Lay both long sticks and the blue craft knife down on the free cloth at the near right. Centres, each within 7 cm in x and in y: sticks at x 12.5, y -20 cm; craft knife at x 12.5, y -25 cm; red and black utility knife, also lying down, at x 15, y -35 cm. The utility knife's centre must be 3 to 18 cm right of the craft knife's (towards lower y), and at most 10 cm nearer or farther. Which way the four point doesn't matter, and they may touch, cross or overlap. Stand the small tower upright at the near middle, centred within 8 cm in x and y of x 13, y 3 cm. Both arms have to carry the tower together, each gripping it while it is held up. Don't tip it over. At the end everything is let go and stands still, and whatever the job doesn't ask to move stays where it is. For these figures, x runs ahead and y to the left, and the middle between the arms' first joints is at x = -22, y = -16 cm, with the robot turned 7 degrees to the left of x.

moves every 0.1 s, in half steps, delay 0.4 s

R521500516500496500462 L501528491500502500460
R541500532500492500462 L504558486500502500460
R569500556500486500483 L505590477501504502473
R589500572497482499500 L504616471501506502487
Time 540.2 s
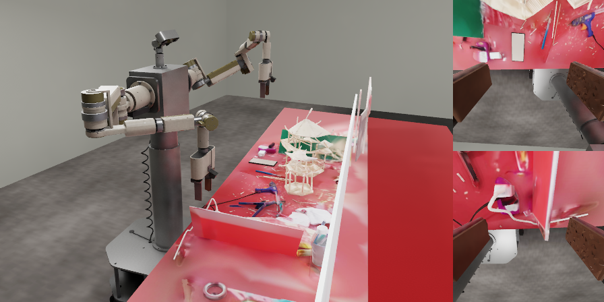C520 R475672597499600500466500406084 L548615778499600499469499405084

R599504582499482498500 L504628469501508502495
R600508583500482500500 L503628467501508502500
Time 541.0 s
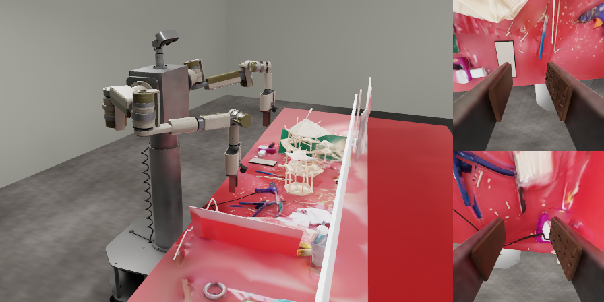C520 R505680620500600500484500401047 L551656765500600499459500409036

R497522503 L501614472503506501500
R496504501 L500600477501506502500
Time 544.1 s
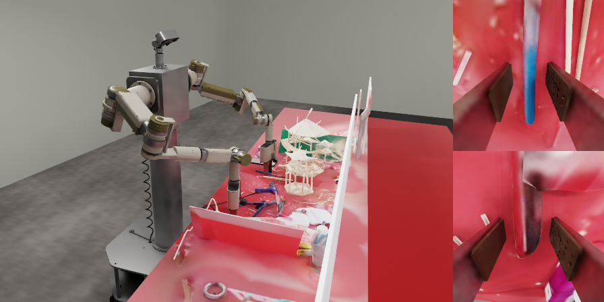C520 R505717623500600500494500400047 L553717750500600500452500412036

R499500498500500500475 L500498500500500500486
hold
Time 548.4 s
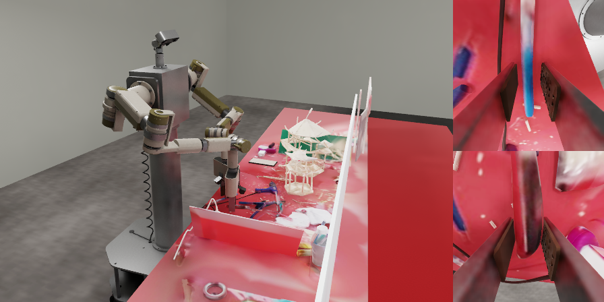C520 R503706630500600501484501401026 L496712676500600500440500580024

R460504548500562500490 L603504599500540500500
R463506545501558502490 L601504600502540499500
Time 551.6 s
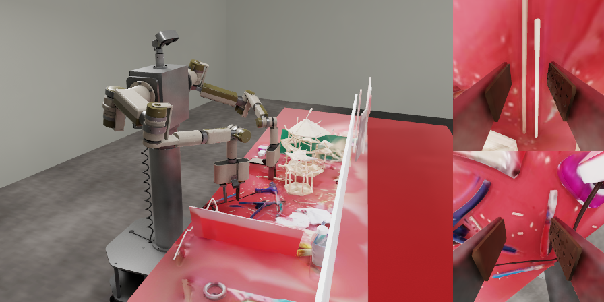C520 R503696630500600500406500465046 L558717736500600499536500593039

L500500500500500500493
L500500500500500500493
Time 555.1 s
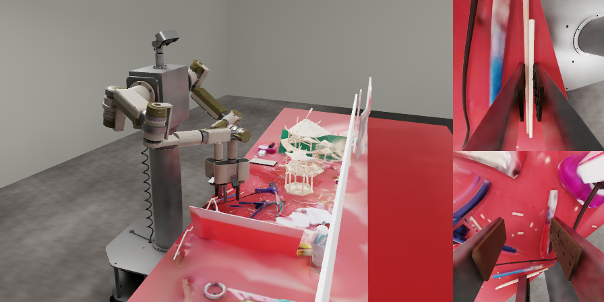C520 R503696630500600500406500465046 L488717680500600500424500565008

hold
hold
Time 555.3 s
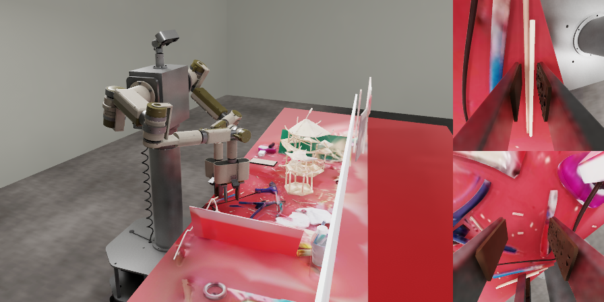C520 R503696630500600500406500465043 L488717680500600500424500565018

R518502515495488487500 L500468500
R536502530489478476500 L500438500
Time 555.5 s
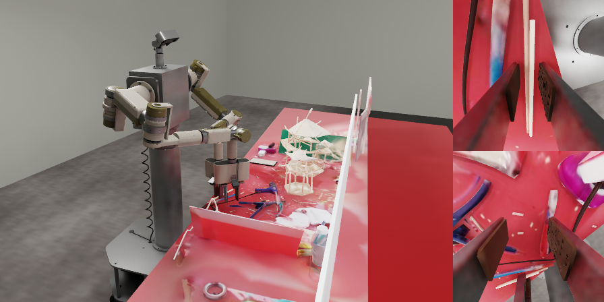C520 R503696630500600500406500465042 L488717680500600500424500565020

R553502549482466462500 L529416509476476494500
R570504566478456450500 L552402522455454488500
R572504576477452449500 L591444546449450488500
R574504576477452449500 L627494563447446487500
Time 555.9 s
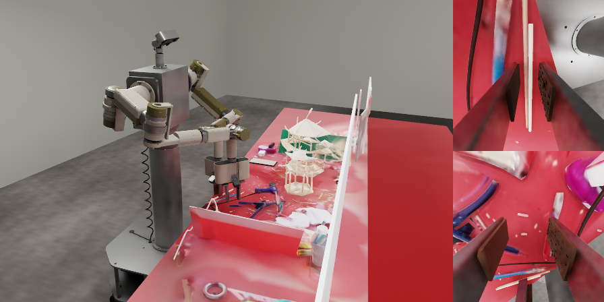C520 R504696631504600499407503462042 L488714680500600500424500565020

R572506576477452449500 L625510570447444487500
R574506576477454447500 L627514571448444486500
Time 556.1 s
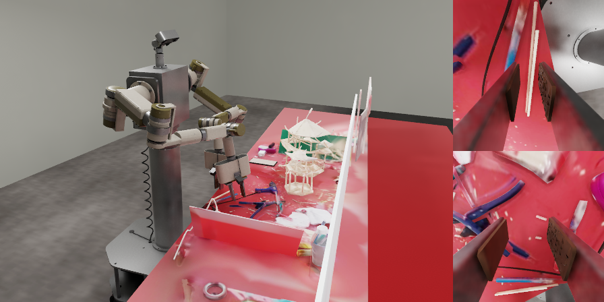C520 R513696637524597492417516447042 L490702680503599488416509554020

R572508576477454447500 L631516576449442488500
R569510573477452447500 L629516575447444489500
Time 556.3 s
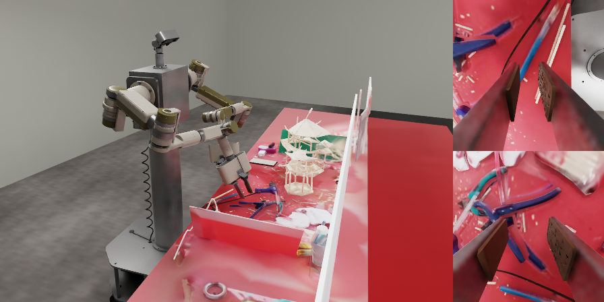C520 R522696645545589489433526431042 L502697684512594468409523533019

R569510573477452447500 L622518575449446488500
R569512573477454449500 L617516571451446488500
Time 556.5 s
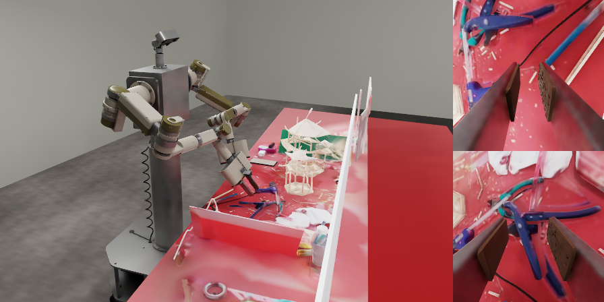C520 R531696653564576492453531417042 L516698691526585453406532506019

R567510569478456450500 L615514567453448487500
R565510564478458450500 L611512562455452486500
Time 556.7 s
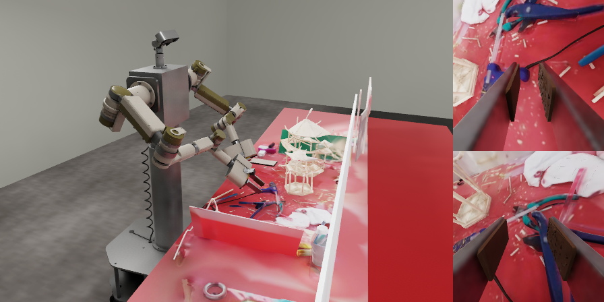C520 R539696661580560499476530408041 L529698697540572443408534479019

R551508548480468462500 L599512556458456489500
R538506535484476472500 L590512551461460491500
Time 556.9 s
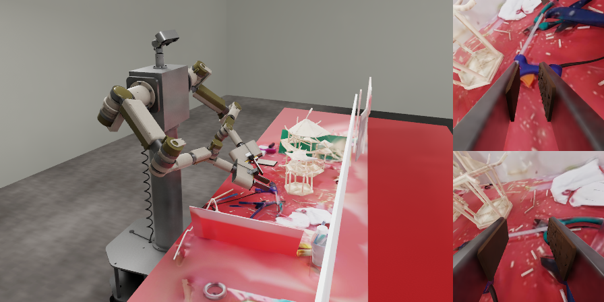C520 R548696669590543510500524403041 L542699705555558440417530453019

R526504525491484480500 L567506533472470493500
R517502517493490487500 L547506524482478496500
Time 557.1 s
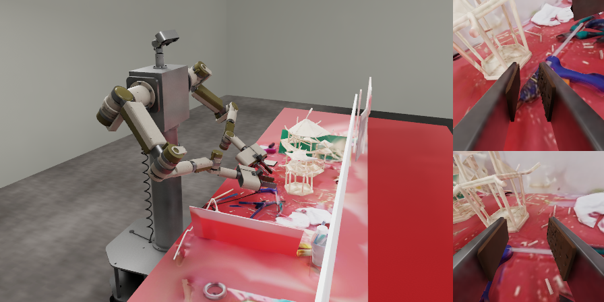C520 R555696677594526523520514403041 L555700711569544442430522432019

R508502510498496494500 L523502511490490497500
hold
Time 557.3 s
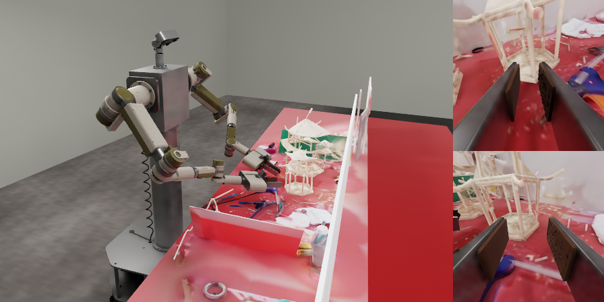C520 R559698681593518531530507405041 L563701716577535447440515422019

hold
hold
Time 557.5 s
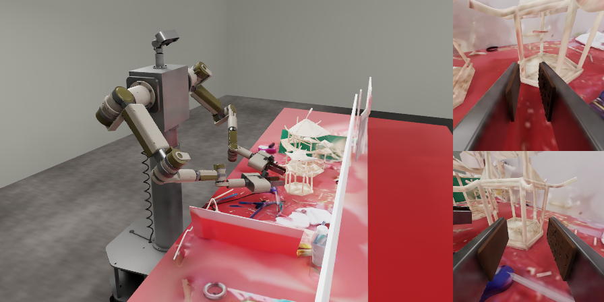C520 R563697684592511537538499407041 L573702721586525455452505412019

hold
R522504509 L522506490500500500520
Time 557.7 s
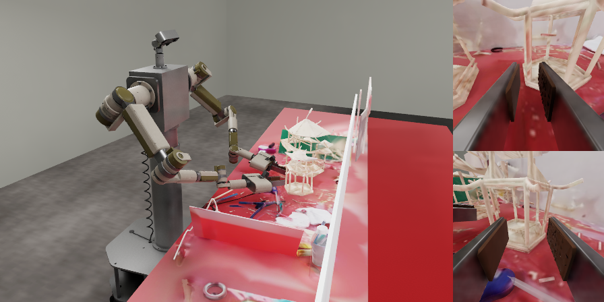C520 R563697685592510539539498408041 L574702722587524457455503411019

R544506516 L543512478500500500520
R550504521 L548512474500500500505
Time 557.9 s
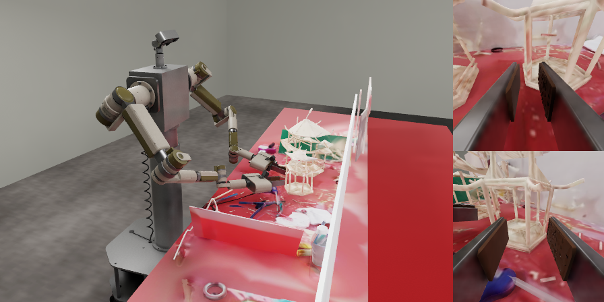C520 R563698686592510539539498408041 L575702722587524457455503411019

R549502523 L546510475
R536500517 L536506483
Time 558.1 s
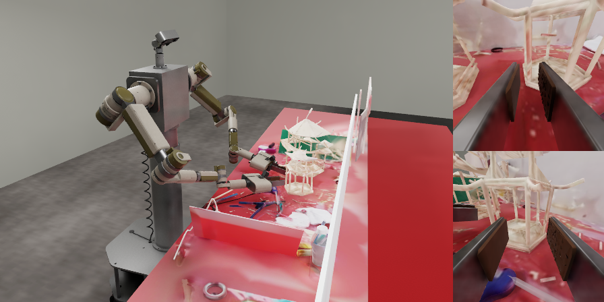C520 R564698686592510538539498408041 L575702722587524457455503411027

R524500513 L525504487
R511500507 L513502493
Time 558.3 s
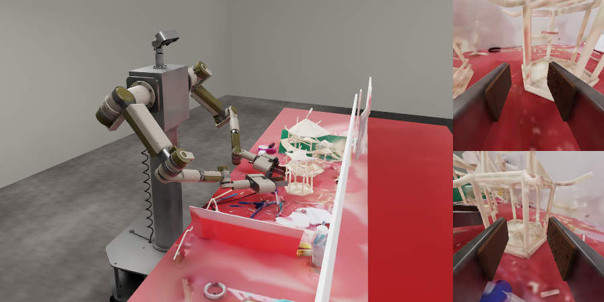C520 R569699687592510538539499408041 L580704719587524456454504411039

R503498503
hold
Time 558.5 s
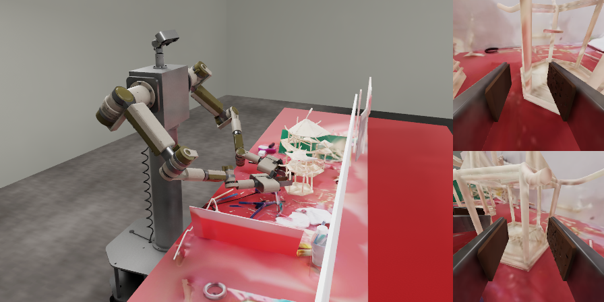C520 R573699689592510538539499408041 L583705717587524456454504411039

hold
hold
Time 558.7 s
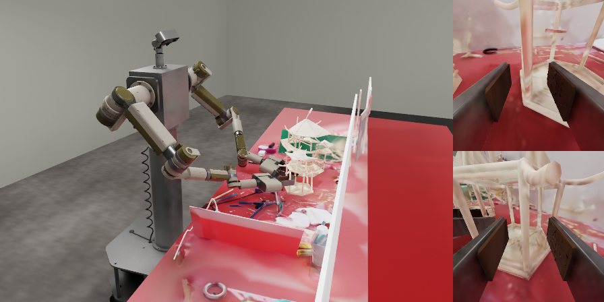C520 R576699690592510538539499408041 L586706716587524456454504411039

hold
R500500500500500500460 L500500500500500500460
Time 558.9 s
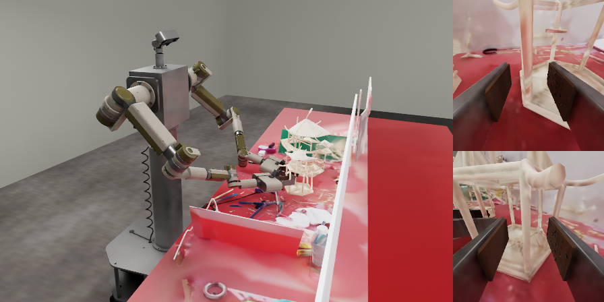C520 R576699691592509538539498408041 L587706716587524456454504411039

R500500500500500500460 L500500500500500500460
R500500500500500500481 L500500500500500500482
R500500500500500500494 L500500500500500500492
R500500500500500500494 L500500500500500500492
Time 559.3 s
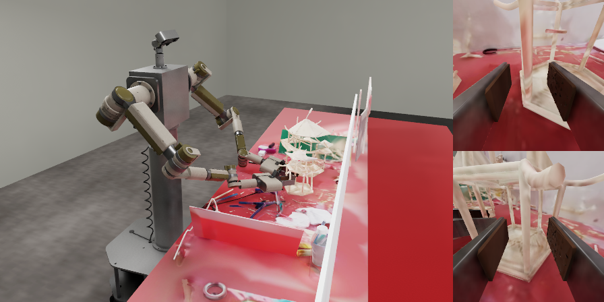C520 R576699691592509538539498408030 L587705716587524456454504411028

R500500500500500500494 L499500498500500500492
hold
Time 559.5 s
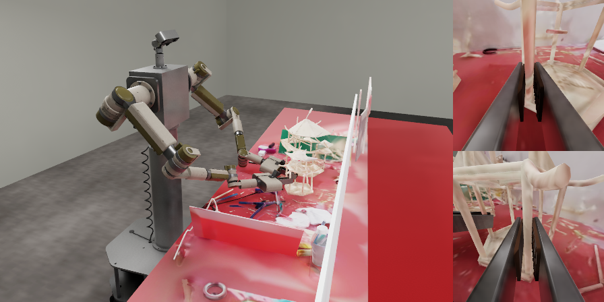C520 R576699691592509538539498408007 L587705716587524456454503411008

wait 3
R489484493 L488484491
R478468485 L478468485
R466450470 L465450474
R456436460500498500494 L454434466
R438444475500496500494 L432442482500496500492
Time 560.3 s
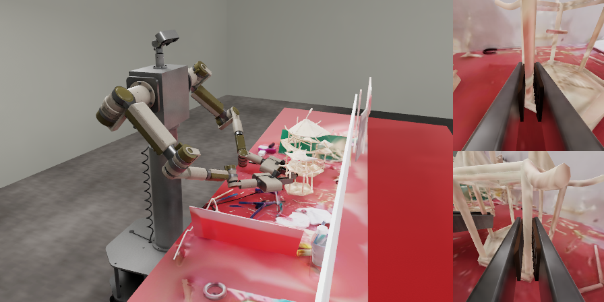C520 R576699690592510538539499408007 L586705715587524456455503411008

R425454493500494500494 L415454500500494500492
R418478519500494500494 L407480525500494500492
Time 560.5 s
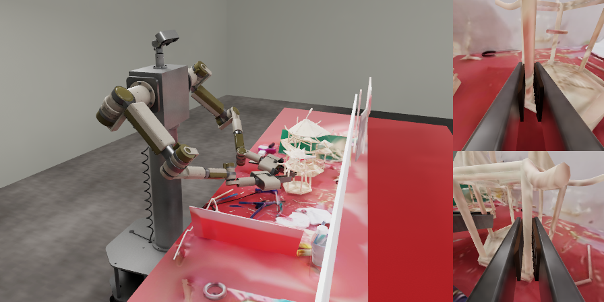C520 R573695688592510538538499408007 L583701713587524456455503411008

R415498536500494500494 L405498542498494501492
R413506548501492502494 L407506550501494502493
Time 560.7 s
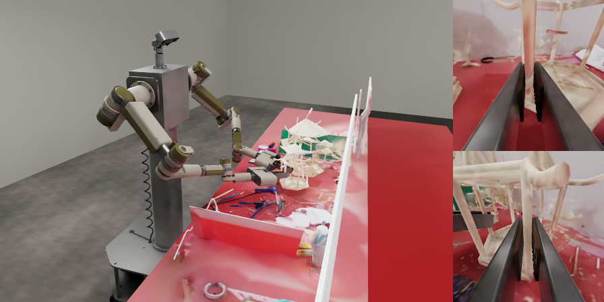C520 R567687685591509539540499408007 L578693710587524457455503411008

R413506548501494502494 L408506552501494502493
R414506550500494500494 L405506551500494500493
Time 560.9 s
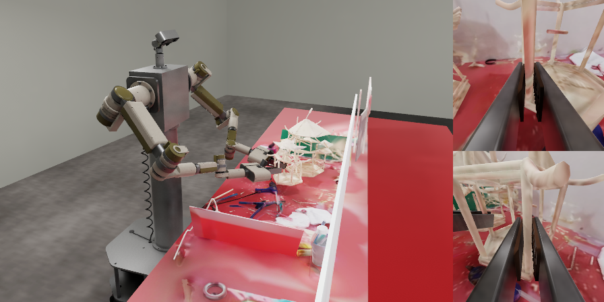C520 R559683686590509542542498409007 L569689712589523460458503409008

R412506550500492500494 L405506551500494500493
R411506549501492502494 L407506550501494502493
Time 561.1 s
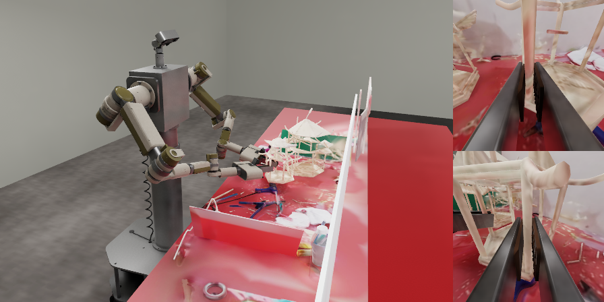C520 R549683691589509544545498410007 L558689717590523462460503408008

R413504548501494502494 L405506551501494502493
R417508547501494502494 L411510549501494502493
